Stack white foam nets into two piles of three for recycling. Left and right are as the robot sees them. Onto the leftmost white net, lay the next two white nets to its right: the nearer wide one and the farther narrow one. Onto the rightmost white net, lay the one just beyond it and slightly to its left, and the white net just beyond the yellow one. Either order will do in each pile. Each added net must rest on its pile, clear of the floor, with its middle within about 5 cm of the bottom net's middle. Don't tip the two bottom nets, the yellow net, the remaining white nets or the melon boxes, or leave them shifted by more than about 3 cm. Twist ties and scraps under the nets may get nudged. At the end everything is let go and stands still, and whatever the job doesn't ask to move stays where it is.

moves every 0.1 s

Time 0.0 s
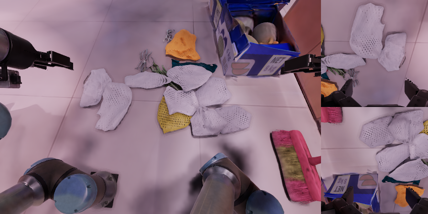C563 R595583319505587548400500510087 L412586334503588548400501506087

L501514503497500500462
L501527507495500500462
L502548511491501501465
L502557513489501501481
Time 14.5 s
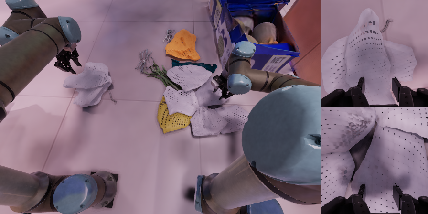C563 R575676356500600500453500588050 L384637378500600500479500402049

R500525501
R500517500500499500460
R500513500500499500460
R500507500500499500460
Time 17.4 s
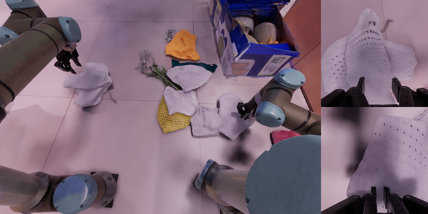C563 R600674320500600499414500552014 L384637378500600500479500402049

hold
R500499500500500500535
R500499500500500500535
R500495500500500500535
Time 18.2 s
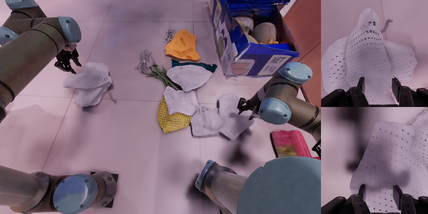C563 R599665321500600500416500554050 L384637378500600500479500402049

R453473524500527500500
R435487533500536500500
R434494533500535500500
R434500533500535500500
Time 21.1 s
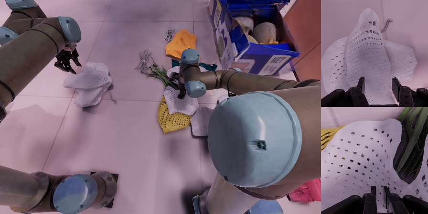C563 R526684359500600500545500589015 L384637378500600500479500402049

R501500499500500500485
R501500499500500500485
R500485499
R500470500
R502448500
R505438500
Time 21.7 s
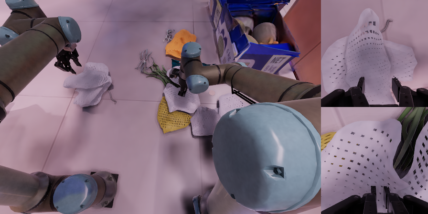C563 R526673358500600499545501589015 L384637378500600500479500402049

R521438494
R536446488
R554465480
R560479477
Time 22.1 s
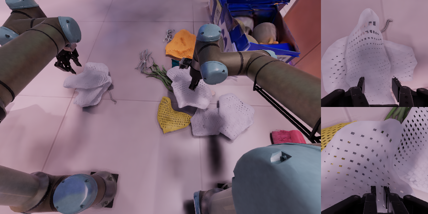C563 R540656354500600499545500589015 L384637378500600500479500402049

R565493475
R565496476
R566499476
R566499476
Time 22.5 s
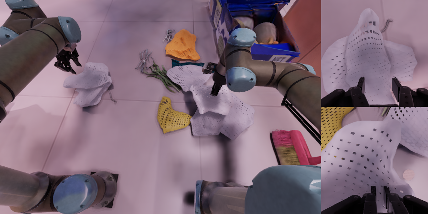C563 R564655345500600499545501589015 L384637378500600500479500402049

R565499476
R565499476
R564505476
R564510476
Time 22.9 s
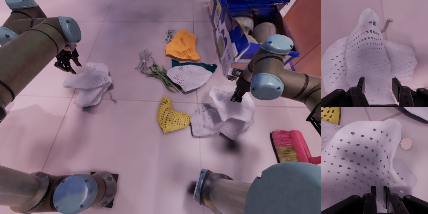C563 R587656336500600499545501589015 L384637378500600500479500402049

R545520483
R527526490
R508524497
R504516498
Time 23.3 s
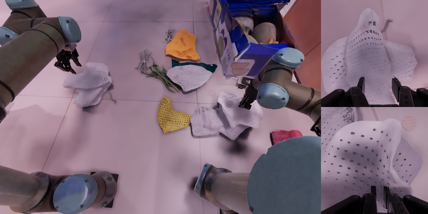C563 R596664332500600500545500589015 L384637378500600500479500402049

R500506500
R500503500
hold
hold
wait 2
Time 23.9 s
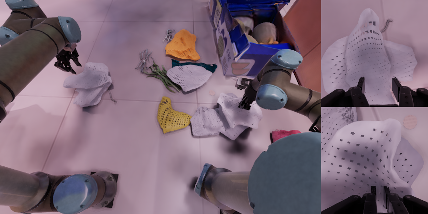C563 R596665332500600500545500589015 L384637378500600500479500402049

R500499500500500500535
R500499500500500500535
R500495500500500500535
R500492500500500500526
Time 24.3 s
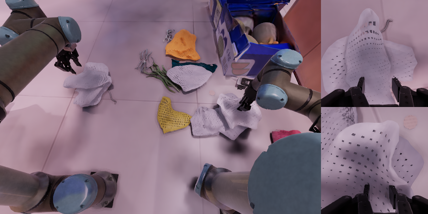C563 R596664332500600499545500589042 L384637378500600500479500402049

R500477500500500500514
R500466499
R500446496
R500438491
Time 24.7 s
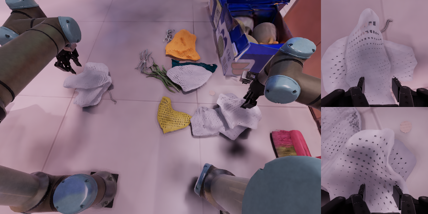C563 R596651331500600499545501589050 L384637378500600500479500402049

R500442488
R500456486
R500478491
R500490496
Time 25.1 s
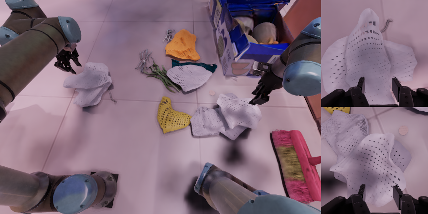C563 R596637327500600499545501589050 L384637378500600500479500402049

hold
hold
hold
hold
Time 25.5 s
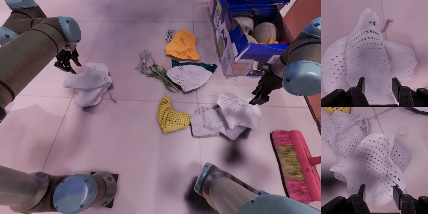C563 R596637327500600499545501589050 L384637378500600500479500402049

hold
hold
hold
hold
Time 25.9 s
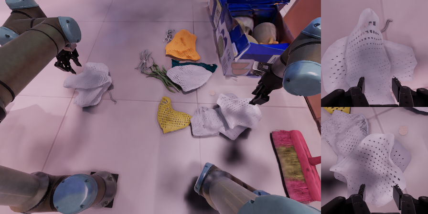C563 R596637327500600499545501589050 L384637378500600500479500402049

hold
hold
hold
hold
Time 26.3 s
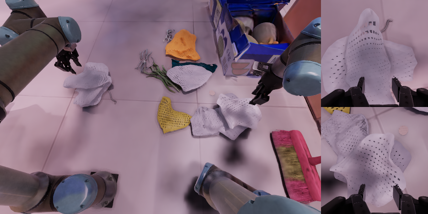C563 R596637327500600500545500589050 L384637378500600500479500402049

done
